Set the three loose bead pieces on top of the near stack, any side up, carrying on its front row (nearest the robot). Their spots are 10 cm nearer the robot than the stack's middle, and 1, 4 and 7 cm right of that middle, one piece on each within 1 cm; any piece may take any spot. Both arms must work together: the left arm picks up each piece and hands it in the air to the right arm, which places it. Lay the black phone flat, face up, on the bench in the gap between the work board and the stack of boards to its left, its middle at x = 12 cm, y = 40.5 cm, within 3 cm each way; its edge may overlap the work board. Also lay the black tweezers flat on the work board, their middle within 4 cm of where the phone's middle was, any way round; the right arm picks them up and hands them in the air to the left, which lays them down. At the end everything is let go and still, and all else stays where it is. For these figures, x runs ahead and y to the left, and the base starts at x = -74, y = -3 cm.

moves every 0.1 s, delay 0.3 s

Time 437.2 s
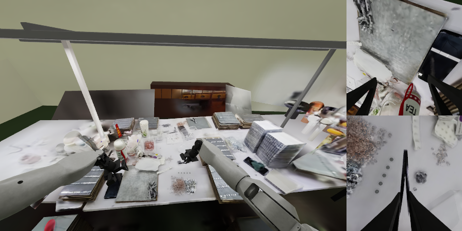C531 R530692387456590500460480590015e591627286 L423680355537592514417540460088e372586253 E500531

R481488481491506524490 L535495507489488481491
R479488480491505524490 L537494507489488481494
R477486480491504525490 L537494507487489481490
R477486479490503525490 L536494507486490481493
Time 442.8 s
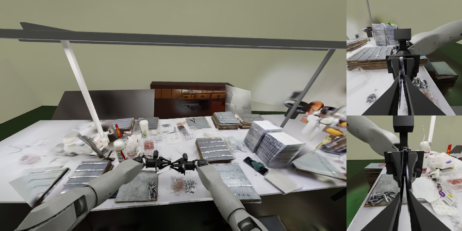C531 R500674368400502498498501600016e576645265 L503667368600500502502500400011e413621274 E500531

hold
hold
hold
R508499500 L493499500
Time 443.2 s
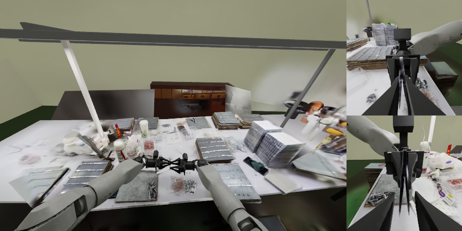C531 R500674368400502498498501600035e576645265 L503667368600500502502500400011e412621274 E500531

R515499500 L486499500
R530498498 L475504498503500507490
R542497496 L465509497506500514490
R550493491 L459512495508501520490
R549493483 L460507497509501522490
R544492478 L463504498509502523490
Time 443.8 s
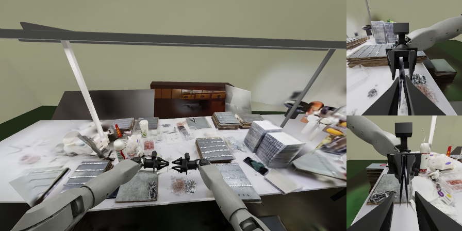C531 R506671368400501497497499600035e579645265 L497670366600506501501502400011e409619273 E500531

R541491479 L464504497509503523490
R532493483e533499482 L464507496509503523490e476480491
R525495487e529497487 L464508494508504523490e479483490
R516499492 L465509493507504522490
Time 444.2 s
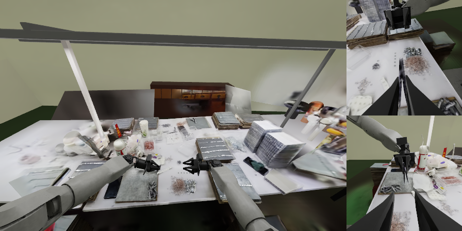C531 R524667363400501498498500600035e590647258 L482676363592538501496513401011e397610270 E500531

R507499498 L465512491506505523490
L465510494506506523490
R498500498 L465506497507507523490
Re508496501 L466505498506507523490
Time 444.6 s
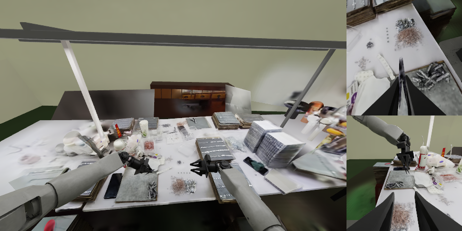C531 R534665359400502499499499600035e600647253 L468682359574567500483519403011e389603267 E500531

Re510495501 L467505497505507522490
L467508495504508523490
R505498502 L467509494503508523490
R502498501 L467511495503508522490e500497501
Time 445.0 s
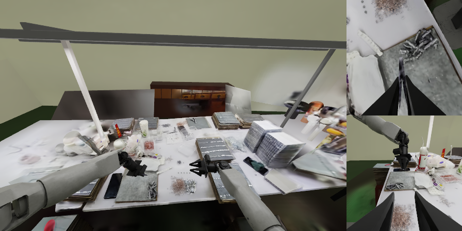C531 R532665358400501498498501600035e600647253 L454688357547588500467518407011e385597267 E500531

L467514496502508522490e502501501
L476520495501506517490
L486526494500505511490
Re508495503 L497523496500503505490
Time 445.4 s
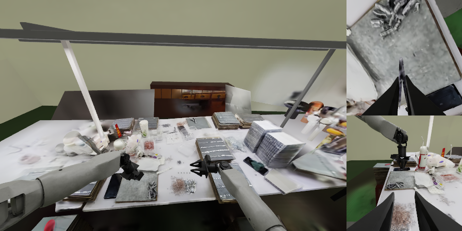C531 R533665359400501499499501600035e602646253 L439693354515599500451507413011e384595267 E500531

Re509495503 L500517500
R502499501 L501510500
R501498501 L501506501e505509498
L501504501e504508497
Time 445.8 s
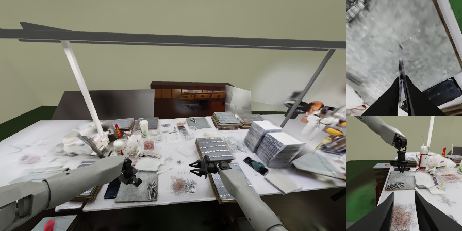C531 R532666358400501498498501600035e603646253 L434702352500600500445500416011e386597268 E500531

L501507497
L500506496
L501504498
hold
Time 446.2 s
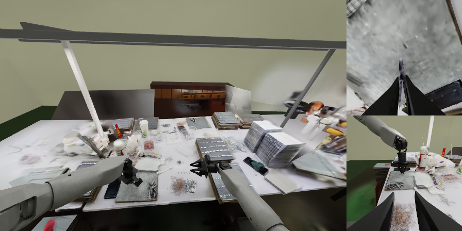C531 R533665359400501499499500600035e604645254 L434704353501600501446501416011e387600268 E500531

Re505496502
Re505496502
hold
hold
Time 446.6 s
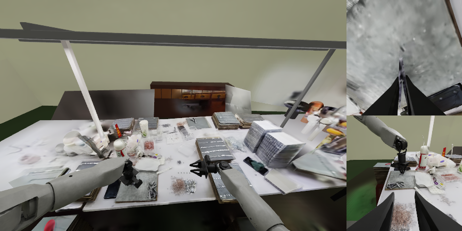C531 R533665358400501499499501600035e604645254 L434705353500600500446500416011e387600268 E500531

L500499499499500500522
L500499499500500500522
L500499500500500500518
hold
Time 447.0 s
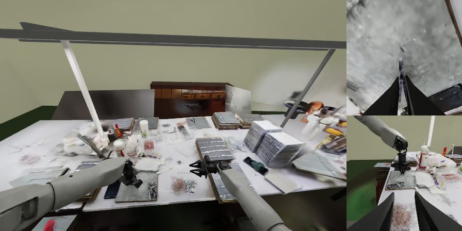C531 R533666358400501498498501600035e605645254 L434705352500600500446500416012e387600268 E500531

hold
hold
hold
L500493500
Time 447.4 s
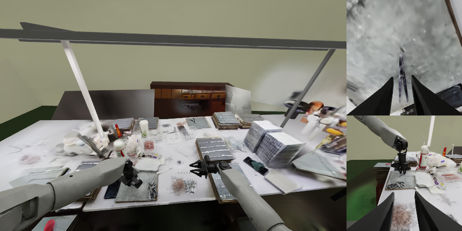C531 R533666358400501498498501600035e605645254 L434705352500600500446500416032e387600268 E500531

L500487500
L499476500
L498466499
L497452496
L496444490
L496449486
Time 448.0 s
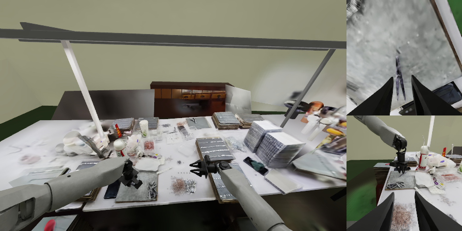C531 R533666358400501499499501600035e605645254 L435702350500600498445498417032e386598267 E500531

L495456486
L496475492e490492488
L497489498e496499493
L499500498
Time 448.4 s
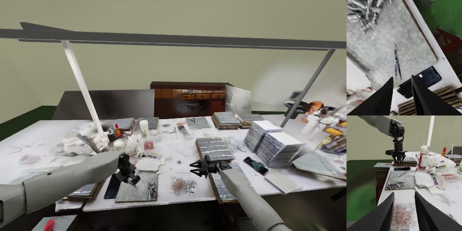C531 R533666358400501499499501600035e605645254 L435683346500600499445500416032e379591262 E500531

L499504494
L499502497
hold
hold
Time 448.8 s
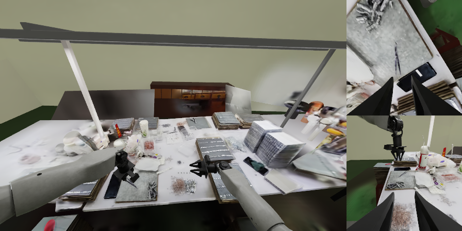C531 R533666358400501499499501600035e605645254 L435677345501600500445500416032e376589260 E500531

hold
hold
hold
hold
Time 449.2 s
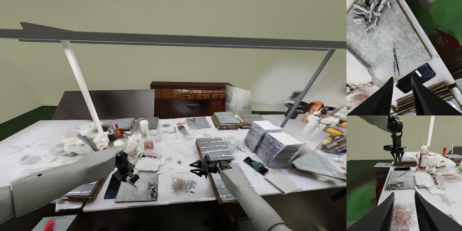C531 R533666358400501499499501600035e605645254 L435678345500600500445500416032e376589260 E500531

hold
hold
hold
hold
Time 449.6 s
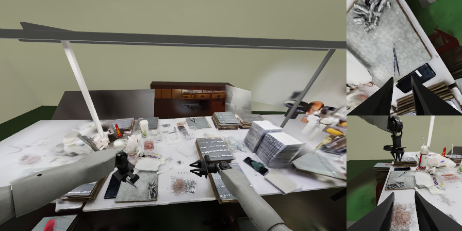C531 R533666358400501499499501600035e605645254 L435678345500600500445500416032e376589260 E500531

hold
hold
hold
hold
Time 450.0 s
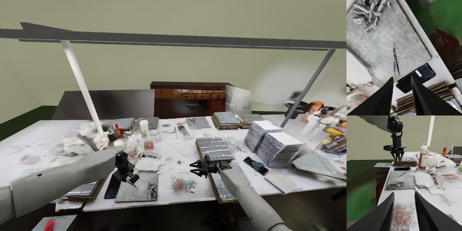C531 R533666358400501499499501600035e605645254 L435678345500600500445500416032e376589260 E500531

done
